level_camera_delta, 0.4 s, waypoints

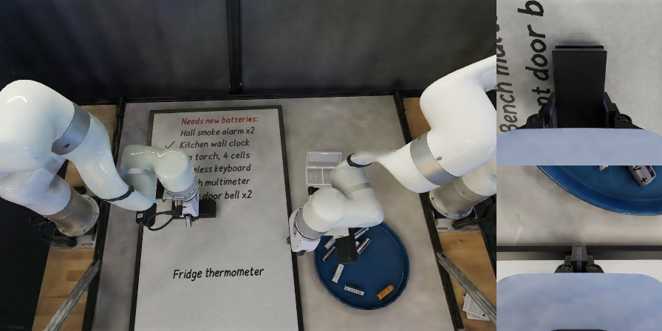R 113 953 229, -15 99 -1, 4 0 -100, 0. L -167 946 319, -1 100 -1, 4 -1 -100, 44. Camera 979, -1 90 43, 100 1 0

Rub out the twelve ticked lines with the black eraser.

R500500500 L593500504501500500497
